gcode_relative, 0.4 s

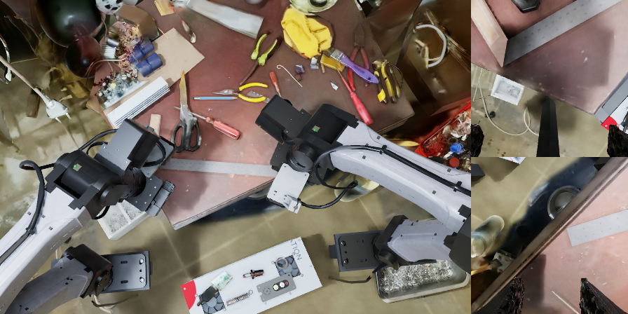R 178 -116 99, 1 4 -100, 48 88 4, 40. L 169 180 124, 16 -12 -98, -62 -79 -1, 86. Camera 8 17 898, 25 -2 -97, -9 -100 0

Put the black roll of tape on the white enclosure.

T1 G91 G1 X0.3 Y0.0 Z0.3 A0.0 B-0.2 C-0.3 S40.1
T2 G91 G1 X0.0 Y0.0 Z0.0 A0.0 B0.0 C0.0 S86.8
